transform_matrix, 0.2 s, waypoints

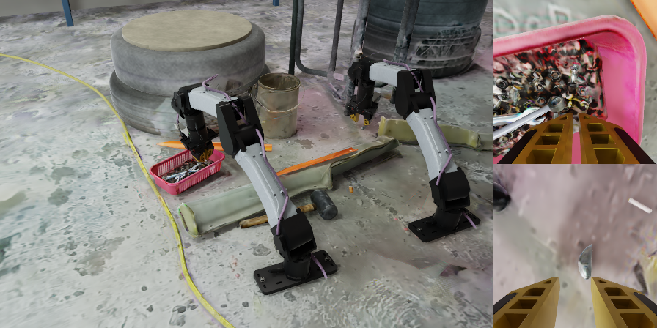R 543 -329 39, 22 -22 -95, -83 -55 -6, 28. L 502 308 50, 12 -15 -98, 26 -95 18, 5. Camera -586 593 788, 77 -31 -56, -37 -93 0
right matrix: 0.513 -0.829 0.222 0.543 -0.802 -0.555 -0.221 -0.329 0.306 -0.064 -0.950 0.039; gripper: 0.028
left matrix: 0.959 0.259 0.116 0.502 0.275 -0.949 -0.154 0.308 0.070 0.180 -0.981 0.050; gripper: 0.005

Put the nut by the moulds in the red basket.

right matrix: 0.491 -0.848 0.198 0.540 -0.801 -0.529 -0.279 -0.340 0.342 -0.022 -0.940 0.028; gripper: 0.029
left matrix: 0.958 0.266 0.111 0.500 0.281 -0.947 -0.155 0.307 0.064 0.179 -0.982 0.049; gripper: 0.000
